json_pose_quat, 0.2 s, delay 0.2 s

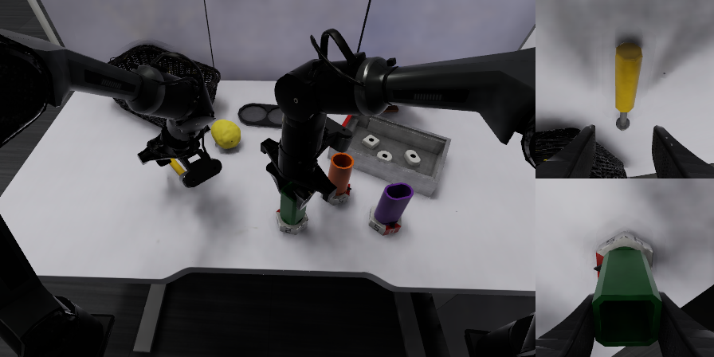R 235 -11 92, 0 1 -100, -69 -72 -1, 39. L 363 245 53, 42 40 -82, -67 74 2, 39. Camera -93 16 536, 63 4 -77, 5 -100 -1
{"right": {"position": [0.235, -0.011, 0.092], "rotation": [0.004, -0.928, 0.372, 0.000], "gripper": 0.039}, "left": {"position": [0.363, 0.245, 0.053], "rotation": [0.279, -0.340, 0.891, 0.116], "gripper": 0.039}}

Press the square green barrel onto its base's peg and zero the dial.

{"right": {"position": [0.234, -0.012, 0.090], "rotation": [-0.005, -0.928, 0.372, 0.002], "gripper": 0.000}, "left": {"position": [0.368, 0.252, 0.027], "rotation": [0.277, -0.342, 0.891, 0.111], "gripper": 0.038}}
